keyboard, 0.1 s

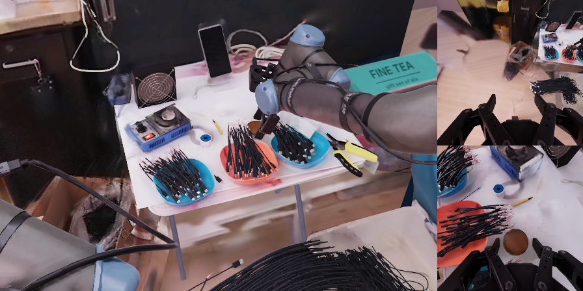R 107 973 1122, -37 93 0, 1 0 100, 77. L -270 580 376, -21 89 41, 88 -2 48, 87. Camera 998, 0 68 73, 100 0 0

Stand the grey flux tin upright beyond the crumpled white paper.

R> x4
